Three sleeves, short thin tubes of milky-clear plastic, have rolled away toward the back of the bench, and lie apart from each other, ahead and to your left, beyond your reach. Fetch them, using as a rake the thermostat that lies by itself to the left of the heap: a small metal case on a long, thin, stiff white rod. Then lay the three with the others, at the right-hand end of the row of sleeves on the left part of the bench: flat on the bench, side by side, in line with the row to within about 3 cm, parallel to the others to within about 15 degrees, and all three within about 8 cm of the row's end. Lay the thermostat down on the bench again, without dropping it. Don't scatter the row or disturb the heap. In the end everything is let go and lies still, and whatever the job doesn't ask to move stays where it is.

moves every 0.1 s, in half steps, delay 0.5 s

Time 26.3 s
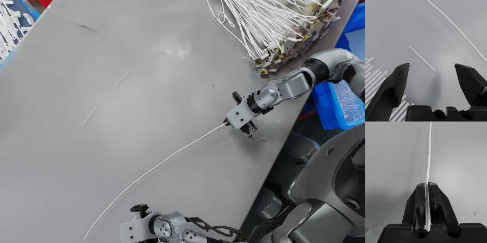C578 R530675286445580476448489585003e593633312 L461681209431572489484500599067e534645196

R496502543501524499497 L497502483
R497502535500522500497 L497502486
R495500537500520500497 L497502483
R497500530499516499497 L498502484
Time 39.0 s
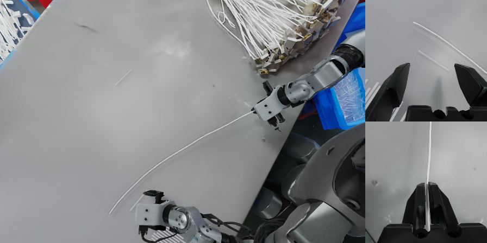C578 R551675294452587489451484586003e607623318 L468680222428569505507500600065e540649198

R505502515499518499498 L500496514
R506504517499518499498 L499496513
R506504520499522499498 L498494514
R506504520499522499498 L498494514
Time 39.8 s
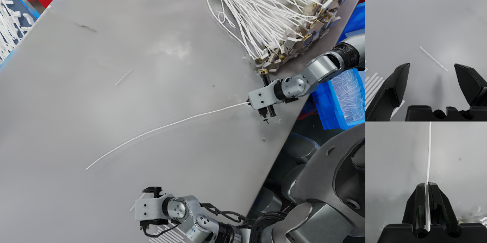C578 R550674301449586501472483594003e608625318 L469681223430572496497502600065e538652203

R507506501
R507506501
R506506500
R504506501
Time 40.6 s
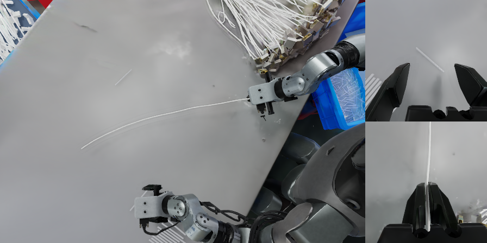C578 R550674303449586504479483596003e608625318 L469680224430571498498501600065e538652203

R499500513499508499498 L497504497501492499460
R501500525499516499498 L494508497503482497460
R498498540500526500498 L490516496501470496469
R497496550501530501498 L490522493500462494488
R495496555500534503498 L488524489498456493500
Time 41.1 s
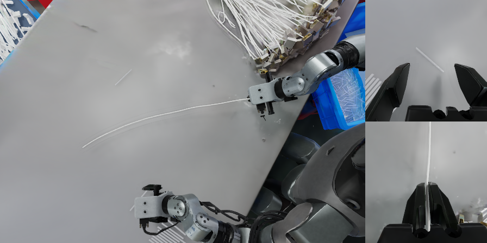C578 R551674303450586504480483597003e608625318 L469680224430571498498500600065e538652204

R495494555500534503498 L488524486498456493500
R495494555500534503498 L488524486498456493500
R496494557500534503498 L488524486497456494500
R496494548500528503498 L488526489498456493500
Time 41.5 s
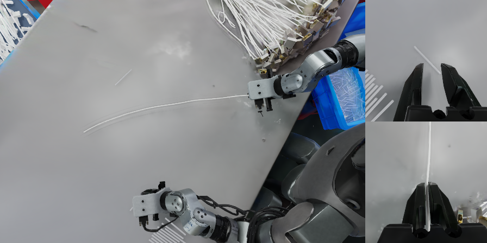C578 R551675308453587510491484598003e609625318 L467682226432573491484497599022e537653209

R494494538502522504498 L490526485498456493500
R494494521502512504498 L494528486498470496500
R493492510502506504498 L500530486497482497500
R494492503 L501522490499494499500
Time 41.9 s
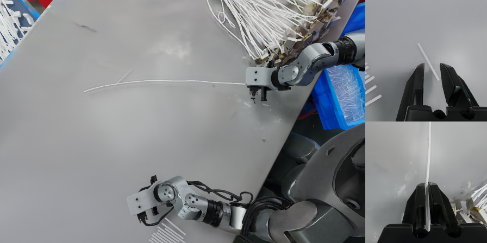C578 R551675317456588519511484598003e609625318 L465686226440576476460497591022e533653218

R494494503 L497512497
R494494503 L499508499
R494494503 L501508499
R494494503 L504508498499500499479
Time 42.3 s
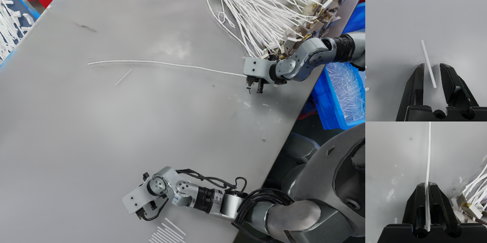C578 R551676321457587523519484597003e609625318 L464691224448578464443500582022e530651224

R496496502 L504508498499500499479
L506508497498500496491
L507508496
L506506497
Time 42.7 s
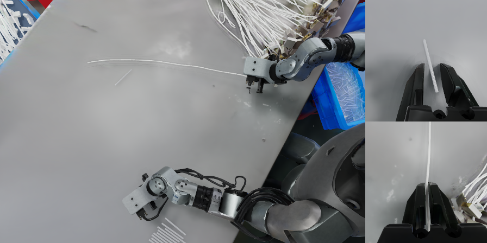C578 R551675321457587524520484597003e609625318 L463692224448577464442499581022e530651225

L506506497
L507506496
L506506497
L506506497
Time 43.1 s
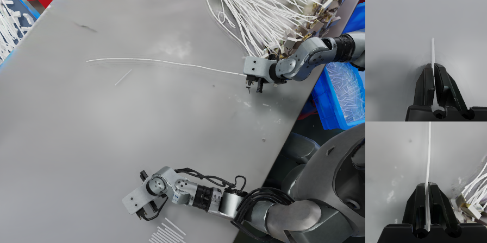C578 R551675321457587524520484597003e609625318 L463692225447577464442498582004e530651225

L506506497
L505488494499504499498
L505468491499510499498
L504462484500524500498
L494456486503534506498
L492460485504540507498
L494462489507544507498
L504464490507544507498
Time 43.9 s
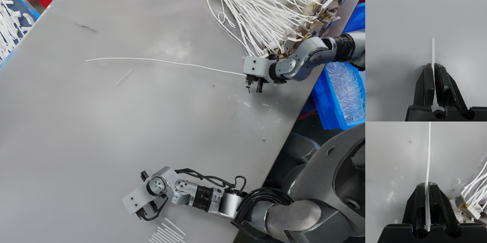C578 R550675321456587524520484597003e609625318 L465692223449578463444503583004e531651223

L514464491506544508498
Re498510496 L528466494506544508498
Re498512496 L539466496507544510498
R504500504 L554466498509544511498e559494440
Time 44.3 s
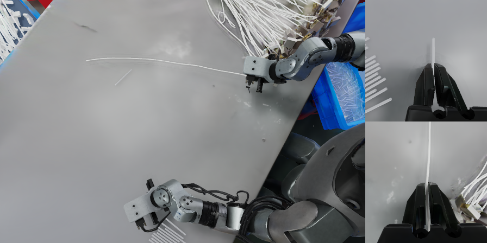C578 R550675321456587524520484597003e609625318 L465687218442577474464503593004e534652213

R504500507 L561466500507542513498
L540468502507528513498
L538470500505524513498
L544476500505524513498
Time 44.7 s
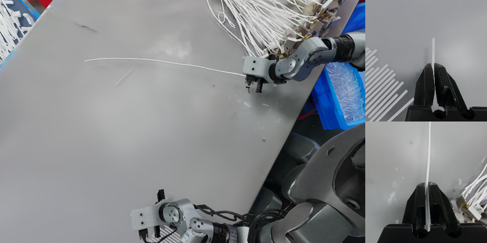C578 R550675320456587522520485597003e609625317 L472685215437577491489503599004e540651202

L551478493503524511498
L525476499505516513498
L517476500503512511498
L517480497502510510498
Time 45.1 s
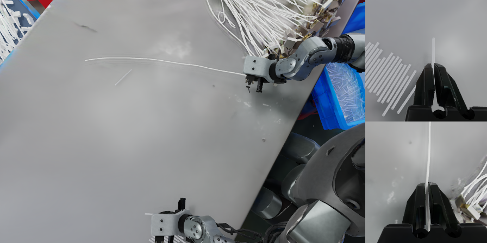C578 R551675321456587524520484597003e609626317 L482682215435575507511499599004e551649192

L522484494500512508498
L515484495502510510498
L511486497502508507498
L511488500502508507498
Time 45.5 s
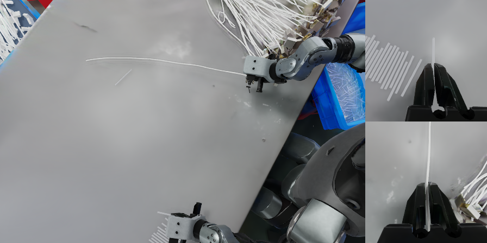C578 R551675322456587524520484597003e609626317 L491681215434573516522499597004e559646187

L514490500500508506498
L516492498500508506498
L516494501500508503498
L510494501500506503498
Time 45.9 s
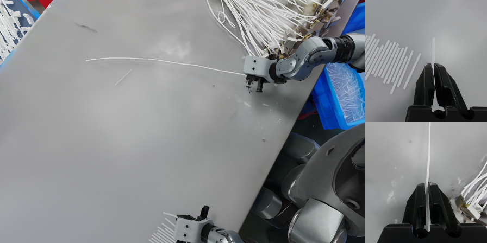C578 R551675321456587524520484597003e609626317 L495680214433572520528499596004e564643185

L503494503
L501496501
hold
hold
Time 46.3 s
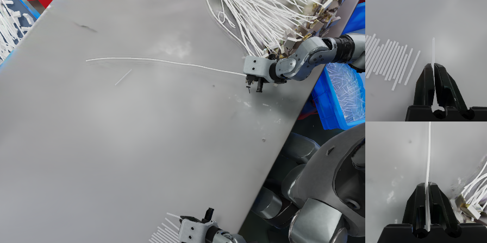C578 R551675321456587524520484597003e609626317 L497679213433571523531500595004e567642184

hold
hold
hold
hold
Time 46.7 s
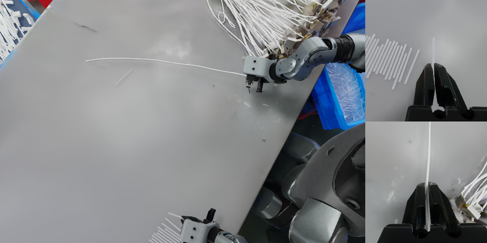C578 R551675321456587524520484597003e609626317 L498679213433570524533500594004e568641184

hold
R501504501497500489498 L497508494500508497498
R503506503495500479498 L494518486497516494498
R507510498495502479498 L489530473494526489498
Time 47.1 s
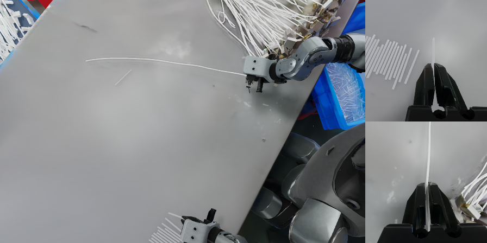C578 R551675321456587524520484597003e608626317 L498678213432570524533500594004e568640183

R513512493495502485498 L488538466493532487498
R510508471498502490498 L488546466494530489498
R510504454500500492498 L489550468495524490498
R516504454498490493498 L494544480497514494498
R523504467497480494498 L494534489497506497498
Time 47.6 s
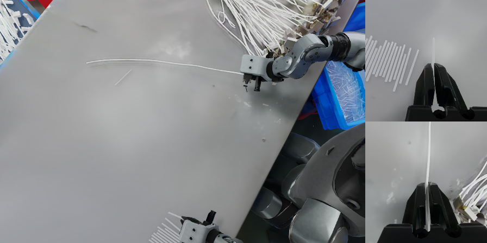C578 R550675322462590523519483597003e605626317 L497681212437572530542500591004e566638182

R529504484500472494498 L497524494
R531502496503468494498 L498516496
R531500502501468496498 L498508496
R531498505503468497498 L497504497
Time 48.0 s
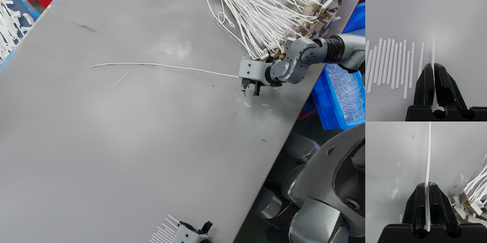C578 R551675317465591523519483597003e604627317 L496689208447576537556499583004e561636179

R533500503504470496498e534462507 L496500499501500501514
R530498503504470496498e533458506 L497500497500498500507
R531502499503472497498
R532506492500470497498
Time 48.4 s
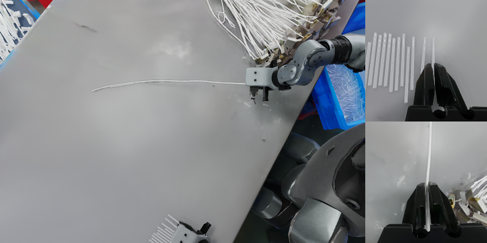C578 R556676315465592516501484599003e608625318 L496692207448577537557499582004e560637180

R534504493503472497498 L499488499
R531504491503472497498 L499478499
R535504489501476496498 L484460517501492501540
R539504488501476496498 L461446535500484506540
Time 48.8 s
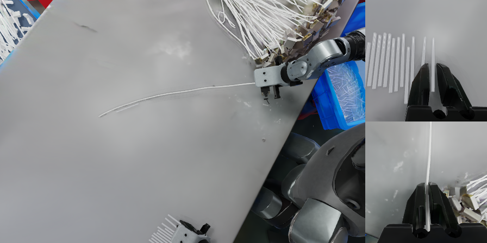C578 R561675316464593511484482597003e614619318 L496692207447577537557499582010e560637180

R528504488500484497498 L467456532502486504540
R521504489501488499498 L467468538500484503524
R520504491500490497498 L460476545500478503511
R524504492501490496498 L452476559502476504500
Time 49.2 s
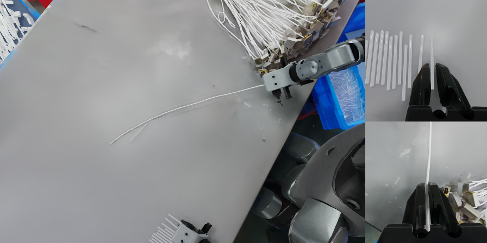C578 R567675315463593507468480593003e620614318 L496690208448578536556499583023e559637180

R524506492501492496498 L458482559500474503500
R521506492500496497498 L462486561500474500500e450556579
R520506494501496496498 L467490565500474497500e452550589
R515506495 L475494564497474494500
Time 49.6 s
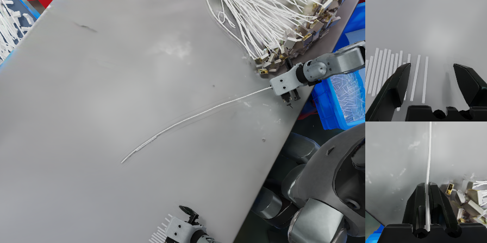C578 R571675313463593505460480589003e623610317 L489684217443576531547500588065e554641184

R514506497 L479496566496472493500
R514506500 L488500565497476494500
R506504505500504500498 L495500569496474493500
R496502507497506503498 L499500574496470493500
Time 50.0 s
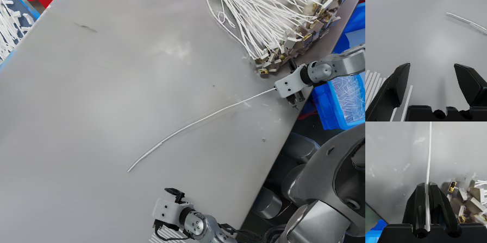C578 R573675312463593504457479588003e625609316 L481680229437574523532498595065e545650197

R495502509496508504498 L499496565497476494500
R482502513497514506498 L503498561496474496500
R469500512496520507498 L509498569496472496500
R475500515496520504498 L509496566498476496500
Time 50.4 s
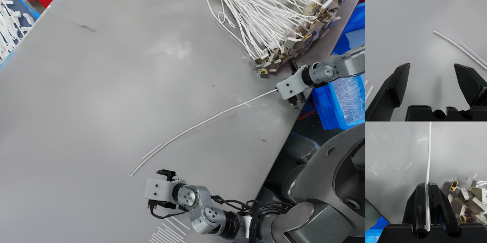C578 R573675311463593504456479587003e625608316 L478680239437577511514498599065e540655214

R462502514499522501498 L503492549499482499500
R447502513500526500498 L501490540499486501500
R437502506497526500498 L503490544500490503500
R475506515501522493498 L500488533
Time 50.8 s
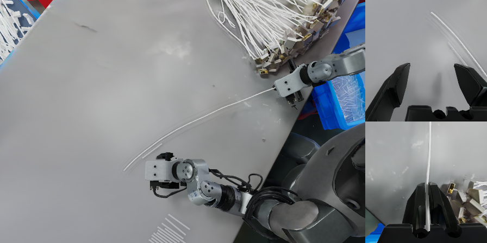C578 R569674312459591504462478590003e623610316 L479681251441581499496498600065e539655228

R479504513500516494498 L495486523
R476502511501514496498 L495484520
R468502505500514497498 L495482520502504504500e502492521
R478502509500514497498 L495482520502504504500e503492523
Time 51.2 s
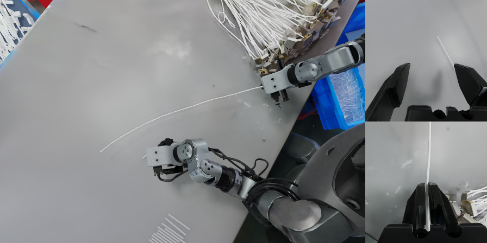C578 R559674313457590508474479594003e616617318 L481682257444583491484500599065e540654236

R483502506500510497498e476498502 L495484517503504503500
R485500508501508499498e480492503 L492490500
R484502502499508499498 L497494506
R489506500497508497498 L497494506
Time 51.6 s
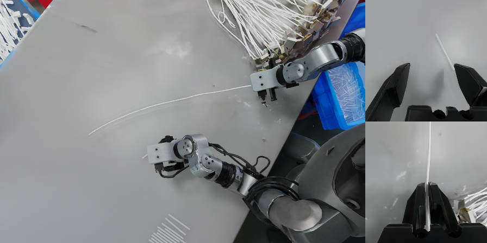C578 R553674314459590511481479596003e609621319 L481682258444582489483502598065e541654238

R487504502499506499498 L499496504
R490502502501506499498
R496502502
Le507498510
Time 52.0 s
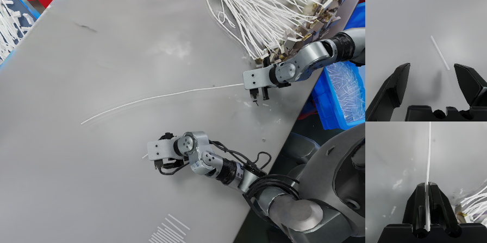C578 R550674315460590514485478597003e605622319 L480681259443582490484501599065e541653240

Le506498508
hold
hold
hold
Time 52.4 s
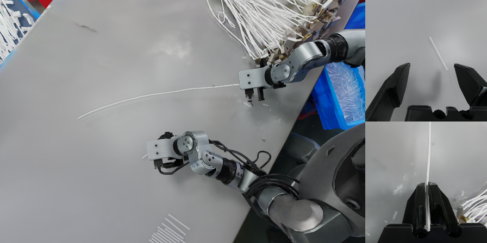C578 R548675314461591515489479597003e602623319 L480681260443582491484500599065e541653241

hold
hold
R475502501499508499498 L492514506500496503460
R449502501499516499498 L479528511499490507460
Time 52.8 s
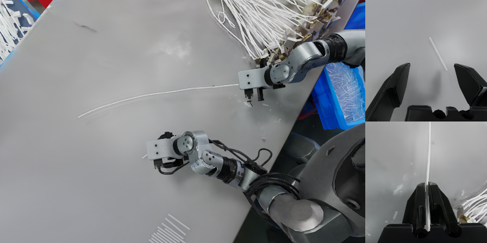C578 R548675315461591515489479597003e602623318 L480680260443582491484500599065e541652241

R431510503504522498498 L468542514496484510471
R431518509511526500498 L461542521496484513490
R448518514511522500498 L468534519496488510500
R474528516521514504498 L482530510496494507500
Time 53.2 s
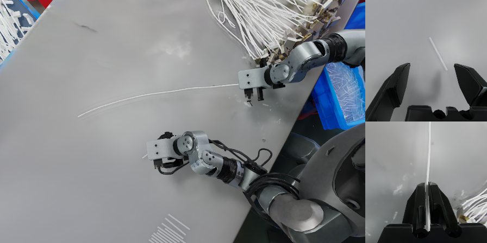C578 R547674315461591516490479597003e598623318 L480681260443582491484499599052e541652242

R489540514534506507498 L489526506497498506500
R493548510543500510498 L493518504
R492548506544496511498e502538477 L495510506
R495542509536496509498 L500508506
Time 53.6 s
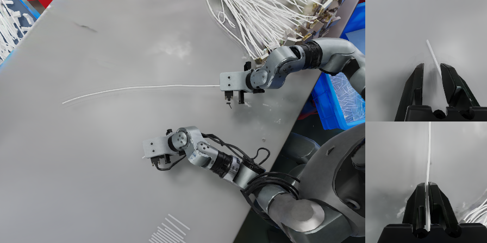C578 R534676313463590522502477597003e588627314 L474689262441579484473499596023e539651243

R497540509526498505498 L503508503
R499530504514498502498 L506508503497504497477
R499520504508500500498 L506508503497504497477
R500510503 L506508503497504497490
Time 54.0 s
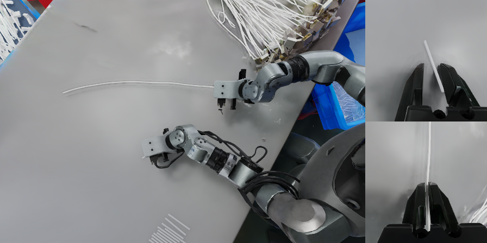C578 R533685315460582541506458590003e586632310 L473692262439577482471498596023e537650243

R499506499 L507506501
R501502499501498499518 L507506501
R503502500501498499518 L507506501
R500502500501498501514 L506506500
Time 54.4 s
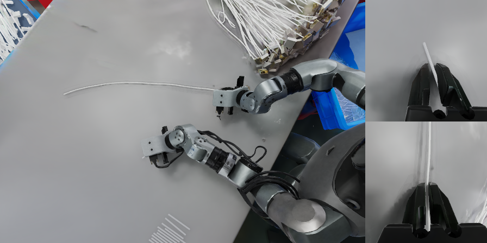C578 R532690316458577549507449586003e586636307 L472692263438577483471498596003e537649244

R501504496 L506506500
R501504496 L506506500
R503504497 L506506500
R503504497 L504506501
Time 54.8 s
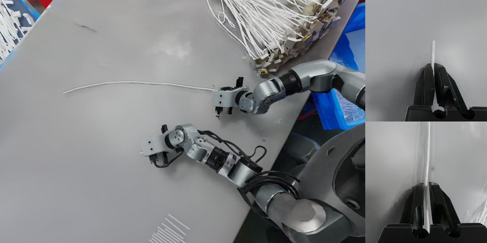C578 R532690316459576550507448585012e585636307 L472692263438577483471498596003e537649244

R503504497 L505486489499506501498
R503504497 L508466477497510503498
R503494497 L507458452499518510498
R503486497 L501450443503526517498
